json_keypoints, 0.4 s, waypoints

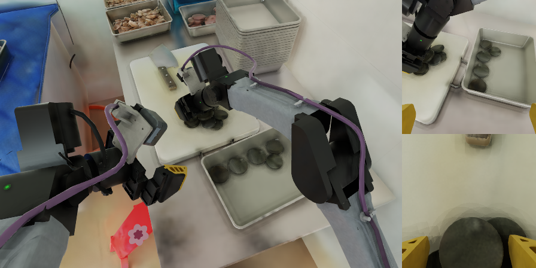R 523 132 44, 45 45 -77, 64 -76 -7, 62. L 254 158 218, 57 -67 -48, -75 -66 2, 93. Camera 27 81 593, 58 3 -81, 3 -100 -1
{"right": {"points": [469.1, 77.4, 136.3, 496.7, 163.2, 47.0, 549.8, 100.3, 41.1]}, "left": {"points": [185.1, 237.9, 275.5, 211.3, 120.7, 219.3, 296.0, 195.4, 216.5]}}

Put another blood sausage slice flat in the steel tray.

{"right": {"points": [468.9, 76.7, 140.4, 501.9, 155.3, 50.2, 543.1, 106.4, 45.4]}, "left": {"points": [185.1, 237.7, 275.7, 211.2, 120.4, 219.5, 295.9, 195.1, 216.6]}}
